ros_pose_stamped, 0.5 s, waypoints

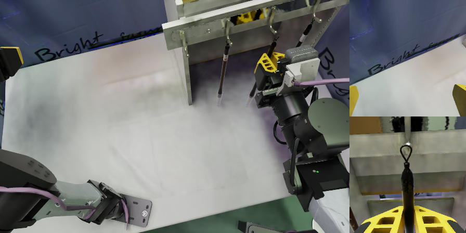R 352 -83 276, 91 42 -2, 42 -91 -1, 9. L 277 498 292, 83 -4 -56, -3 -100 3, 94. Camera 55 -4 713, 31 17 -94, 22 -97 -10
right_pose: {position: {x: 0.3518, y: -0.0826, z: 0.2758}, orientation: {x: -0.699, y: -0.153, z: -0.681, w: 0.154}}
right_gripper: {position: 0.0090}
left_pose: {position: {x: 0.2768, y: 0.4976, z: 0.2924}, orientation: {x: 0.882, y: -0.006, z: 0.471, w: 0.018}}
left_gripper: {position: 0.0944}

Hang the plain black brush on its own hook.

right_pose: {position: {x: 0.3565, y: -0.0824, z: 0.2776}, orientation: {x: -0.696, y: -0.153, z: -0.685, w: 0.156}}
right_gripper: {position: 0.0000}
left_pose: {position: {x: 0.2768, y: 0.4975, z: 0.2924}, orientation: {x: 0.882, y: -0.006, z: 0.471, w: 0.018}}
